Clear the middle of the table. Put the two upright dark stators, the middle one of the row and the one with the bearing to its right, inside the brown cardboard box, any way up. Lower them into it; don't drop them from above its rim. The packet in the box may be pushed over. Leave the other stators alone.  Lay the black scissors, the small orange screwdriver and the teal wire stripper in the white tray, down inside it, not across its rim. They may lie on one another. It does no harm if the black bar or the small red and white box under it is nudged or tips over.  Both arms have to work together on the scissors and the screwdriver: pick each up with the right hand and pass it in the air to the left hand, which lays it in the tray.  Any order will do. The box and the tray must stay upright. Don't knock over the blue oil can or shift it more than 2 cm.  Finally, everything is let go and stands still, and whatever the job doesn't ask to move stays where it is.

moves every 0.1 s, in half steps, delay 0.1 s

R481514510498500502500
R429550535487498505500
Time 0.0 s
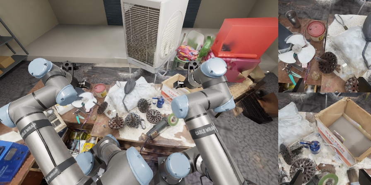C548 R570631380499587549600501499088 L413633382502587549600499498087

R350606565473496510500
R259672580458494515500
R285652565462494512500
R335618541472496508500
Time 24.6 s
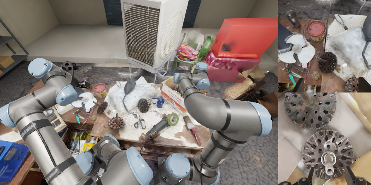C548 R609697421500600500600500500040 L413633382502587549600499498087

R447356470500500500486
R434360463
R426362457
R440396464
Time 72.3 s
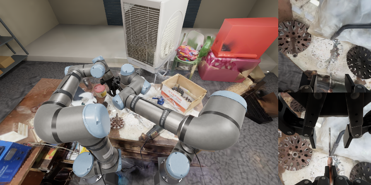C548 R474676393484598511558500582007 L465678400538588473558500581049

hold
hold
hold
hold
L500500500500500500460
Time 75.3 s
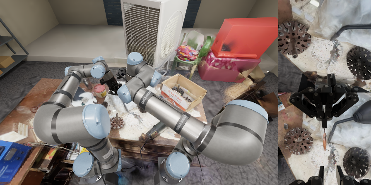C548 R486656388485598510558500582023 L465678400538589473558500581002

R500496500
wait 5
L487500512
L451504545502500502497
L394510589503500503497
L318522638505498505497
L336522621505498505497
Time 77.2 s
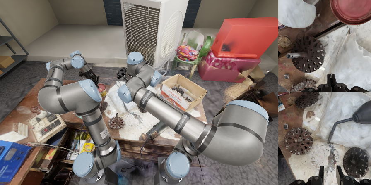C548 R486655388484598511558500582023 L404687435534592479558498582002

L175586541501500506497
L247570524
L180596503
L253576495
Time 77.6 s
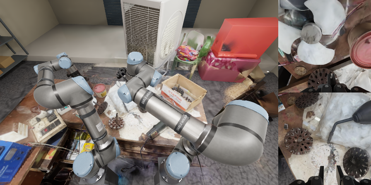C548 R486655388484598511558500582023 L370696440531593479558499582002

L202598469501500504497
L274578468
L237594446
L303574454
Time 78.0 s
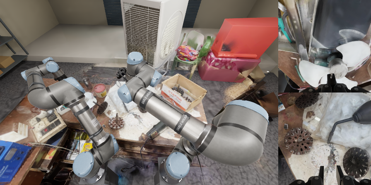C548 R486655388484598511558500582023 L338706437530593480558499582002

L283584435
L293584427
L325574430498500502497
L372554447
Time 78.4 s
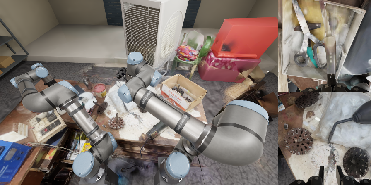C548 R486655388484598511558500582023 L313716430529593480558499582003

L422536464
L459520481
L480512489
L491508494
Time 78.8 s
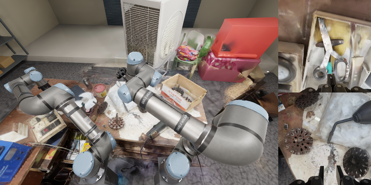C548 R486655388484598511558500582023 L304719426529593479558500582003

L495506495
L497504497
L498504498
L498504498
L498504498
L498504498
L498504498
L498504498
L498504500
hold
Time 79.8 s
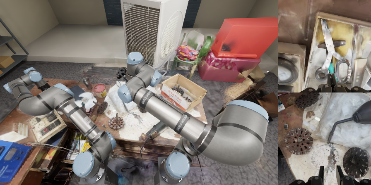C548 R486655388484598511558500582023 L303720425529593479558500582003

hold
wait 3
L499530506502500500497
L499590512505500505497
L500620516509500506497
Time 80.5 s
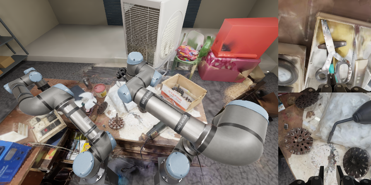C548 R486655388484598511558500582023 L303722426529594479558500582003

L503608513507500506497
L506578510505500503497
L505546505
L505524503
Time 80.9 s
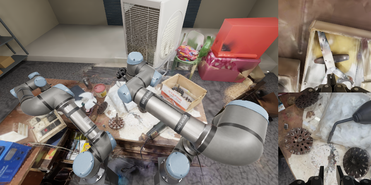C548 R486655388484598511558500582023 L303734427526595482558499582003

L504512501
L504506501
L504504501
L504502501
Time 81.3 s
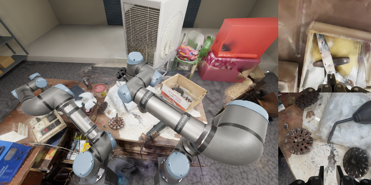C548 R486655388484598511558500582023 L303735427526595482557499582003

hold
hold
hold
hold
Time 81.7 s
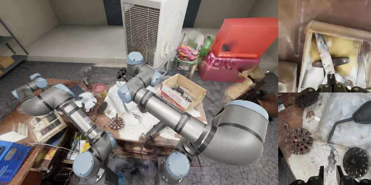C548 R486655388484598511558500582023 L303735427527595482558499582003

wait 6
L498498500500500500514
L498500500500500500508
L498482500500500500508
L498464500500500500508
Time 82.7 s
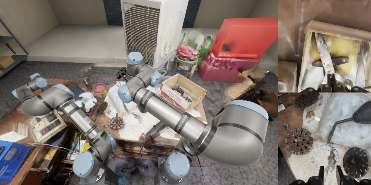C548 R486655388484598511558500582023 L303735427527595482558499582011

L500428500
L500398500
L500374500
L500360500
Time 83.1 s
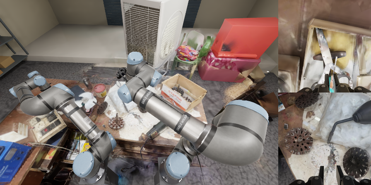C548 R486655388484598511558500582023 L303726428527595482558499582010

L500352498
L500348498
L500384498
L500420498
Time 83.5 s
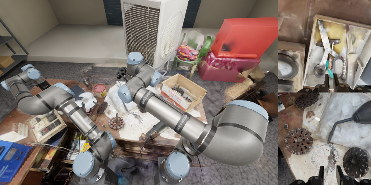C548 R486655388484598511558500582023 L303708428527595482558499582010

L500456498
L500478498
L500492500
hold
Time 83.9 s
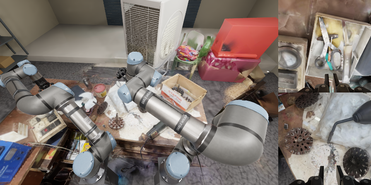C548 R486655388484598511558500582023 L303702427527595482558499582010

L498506500
L498508500
L498510500
L500510500
L500510500
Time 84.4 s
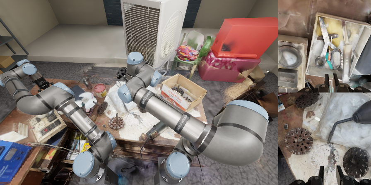C548 R486655388484598511558500582023 L303701427526595483558499582010

L500510500
L500508500
L500506500
L502506500
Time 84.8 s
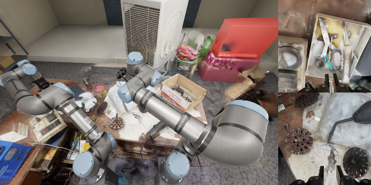C548 R486655388484598511558500582023 L303702427526595483558499582010

L502506500
L502506500
L502504500
L502504500
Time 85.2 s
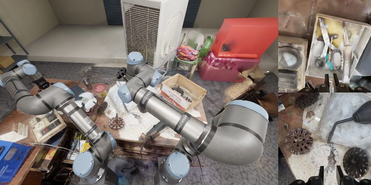C548 R486655388484598511558500582023 L303702427526595483558499582010

L502504500
hold
hold
hold
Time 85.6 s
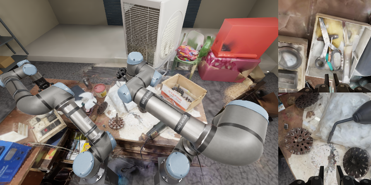C548 R486655388484598511558500582023 L303702427527595482558499582010

hold
hold
hold
hold
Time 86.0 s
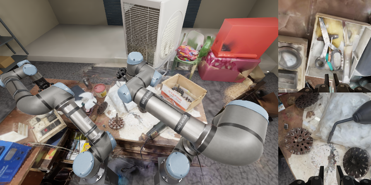C548 R486655388484598511558500582023 L303703427527595482558499582010

done
